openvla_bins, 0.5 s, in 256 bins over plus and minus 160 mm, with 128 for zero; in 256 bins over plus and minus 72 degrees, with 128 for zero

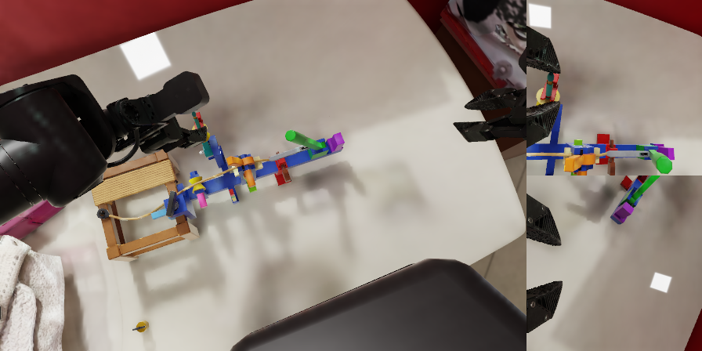R 386 -113 751, -40 -7 91, 59 -78 20, 43. L -127 -109 751, 34 -19 92, 43 90 3, 35. Camera 942, 0 -24 -97

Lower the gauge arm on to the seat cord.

128 128 128 128 128 128 118 142 168 120 141 122 122 97
